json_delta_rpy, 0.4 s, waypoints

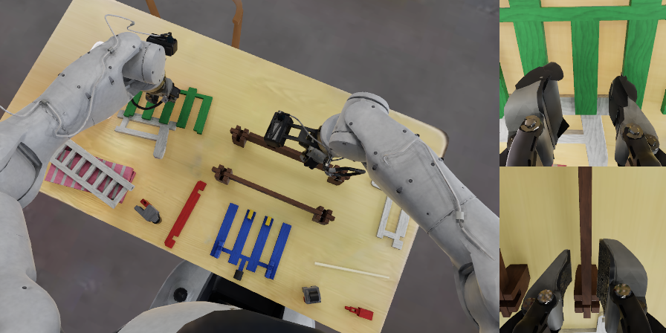R 465 8 124, 0 25 -97, 100 0 0, 20. L 487 402 61, 15 5 -99, 17 -99 -2, 34. Camera 204 42 920, 22 9 -97, 39 -92 0

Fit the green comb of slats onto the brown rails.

{"right": {"position": {"x": 0.0, "y": 0.0, "z": -0.1}, "rotation": {"roll": 0.1, "pitch": -0.1, "yaw": -0.1}, "grip": 0.16}, "left": {"position": {"x": 8.2, "y": 2.4, "z": -41.0}, "rotation": {"roll": -0.1, "pitch": -0.2, "yaw": 0.1}}}
